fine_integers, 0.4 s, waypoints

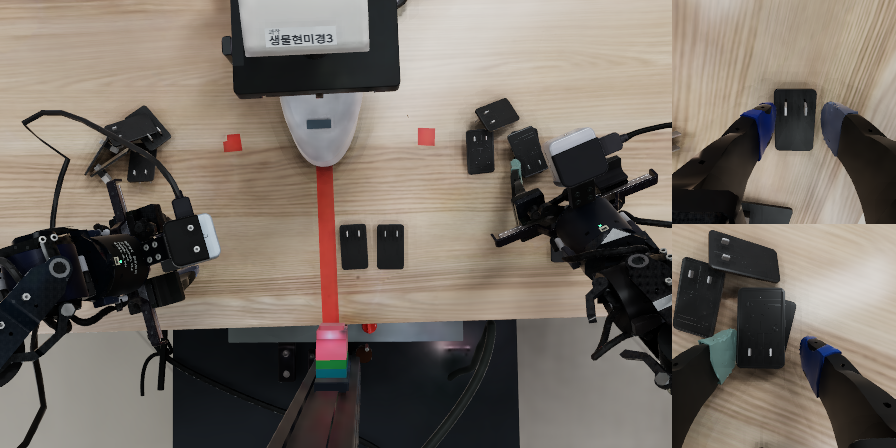R 256 -224 24, 67 22 -70, 36 -93 5, 40. L 165 157 22, 9 -34 -94, -97 -26 0, 31. Camera 154 -29 714, 6 3 -100, -2 -100 -3
25641,-22396,2350,-27636,-5490,-11654,4029,16462,15713,2207,22971,-17589,4188,3054

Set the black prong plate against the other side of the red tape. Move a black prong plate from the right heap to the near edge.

25923,-22303,2351,-27666,-5460,-11662,2430,16711,15585,2155,22981,-17567,4197,765
